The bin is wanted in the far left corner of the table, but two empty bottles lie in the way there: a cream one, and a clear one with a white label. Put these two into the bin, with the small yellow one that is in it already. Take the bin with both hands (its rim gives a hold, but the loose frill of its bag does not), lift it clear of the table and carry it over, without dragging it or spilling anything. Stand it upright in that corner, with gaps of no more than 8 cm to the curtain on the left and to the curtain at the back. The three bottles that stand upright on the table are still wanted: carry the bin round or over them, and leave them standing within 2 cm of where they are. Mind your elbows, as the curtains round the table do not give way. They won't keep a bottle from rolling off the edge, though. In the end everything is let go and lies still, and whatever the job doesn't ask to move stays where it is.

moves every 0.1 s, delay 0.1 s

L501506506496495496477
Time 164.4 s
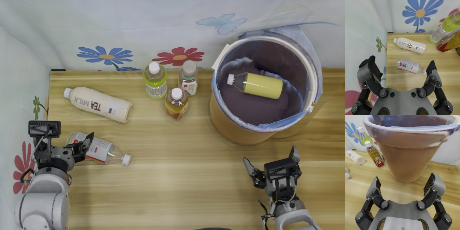C576 R559773296479527594598499522121e585749160 L430769308502558581600498499121e439764186

L502513513493489492477
L505515518492487490485
L505516519492487490500
L505516520492487490500
L505516519491487490500
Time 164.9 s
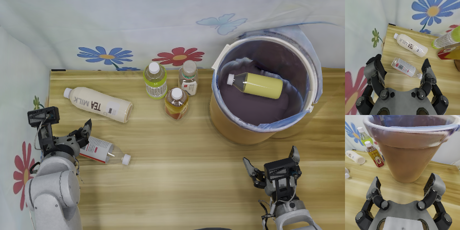C576 R559773296479527594598499522121e585749160 L430777315493570571596485524098e445764198

L506516519491487490500
L505516520492487490500
L505516520492487490500
L504516519491486490500
L505516519491486490500
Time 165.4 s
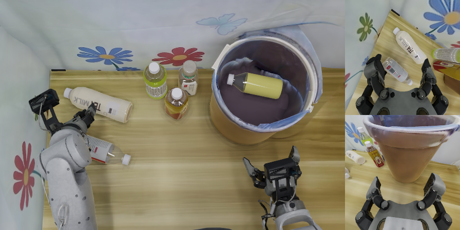C576 R559773296479527594598499522121e585749160 L432787325489583555581476553098e451760216

L505516520492486490500e498487532
L505516519492487490500e495485531
L503515518491487491500
L503514517492487491500
L505512516493489492500
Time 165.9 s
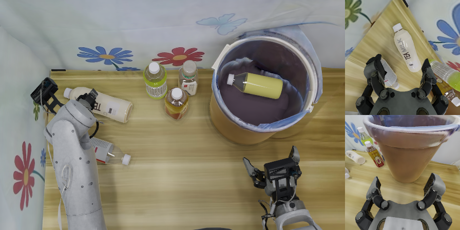C576 R559773296479527594598499522121e585749160 L434796333492592539561474574098e452753230

L503509512495492494500
L502506511496493495500
L502505509496494495500
L502504508497495496500
L501504507498495497500
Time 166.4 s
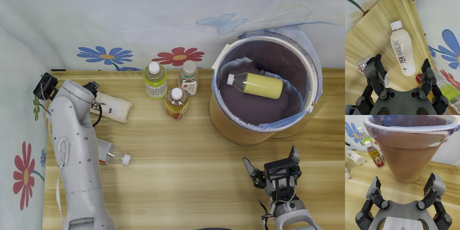C576 R559773296479527594598499522121e585749160 L435799336495595532551475582098e453747239

L502503504499497498500
L502502504498498497500e507491509
L502503505498496497500e506488511
L503503507498496496500
L502502504499498498500
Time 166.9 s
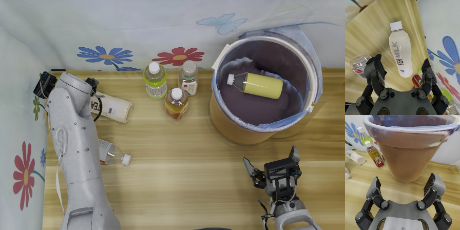C576 R559773296479527594598499522121e585749160 L436801339498596528545476586098e453742243

hold
hold
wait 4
L501509501499498498500
L501518502499496496500
L501525500496495494500
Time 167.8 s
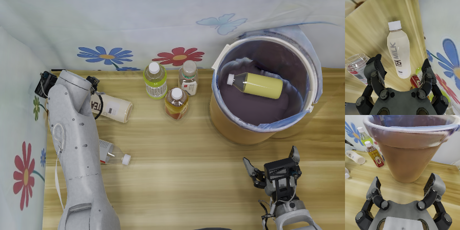C576 R559773296479527594598499522121e585749160 L436806339500596527540476588098e452739246

L500525500494493494500
L499520501495495496500
L501515501497497497500
L501512500
L501511500
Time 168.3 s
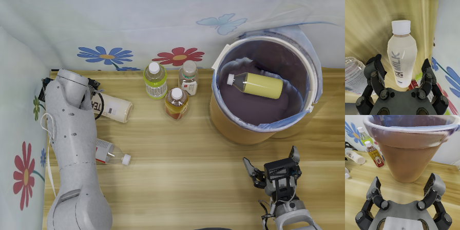C576 R559773296479527594598499522121e585749160 L436814340503598521532479592098e449734251

L500506500500500500460
L500502499499500500460
L500500500500500500460
L500500500500500500460
L500500500500500500460
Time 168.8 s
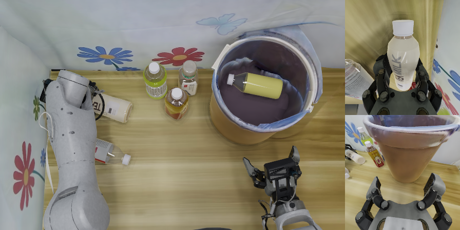C576 R559773296479527594598499522121e585749160 L435816340503598521532479592061e448732252

L501500500500501500460
L501500500500501500460
L501490500
L502479500501501500490
L503469501504502500490e520514489
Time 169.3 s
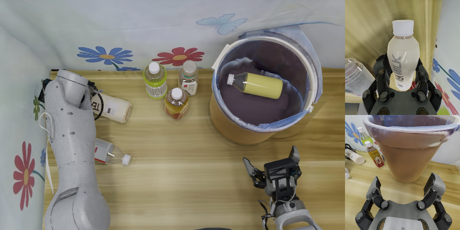C576 R559773296479527594598499522121e585749160 L435812340503598521533479592060e449734250

L504467500506503500490e522515487
L504480500504501499490
L502494499
L503501499
L504500499
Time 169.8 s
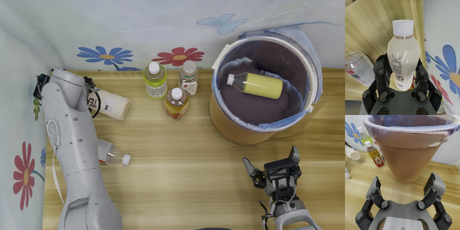C576 R559773296479527594598499522121e585749160 L435803340503596526535475590060e454738247

L503500499
L503500500
L503501500
L503501500
L502500500
hold
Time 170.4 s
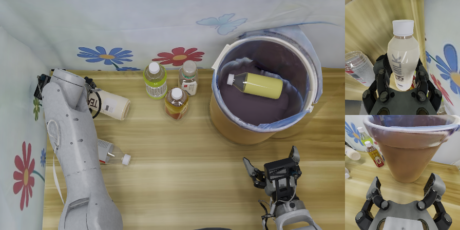C576 R559773296479527594598499522121e585749160 L436803340503597526535475590060e456739246

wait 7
L508492499504504499490
L514484498508506499490
L520476497512509498490
L523472497514511498490
L524469498514511497490
L525469499514512497490
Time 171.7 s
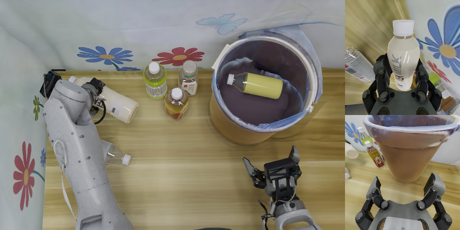C576 R559773296479527594598499522121e585749160 L446791339514589543548456576060e461745238

L525467501514513497490e496515483
L526467502513513496490e488515485
L523469502512513497490
L525469503511513497490
L526470505509512497490
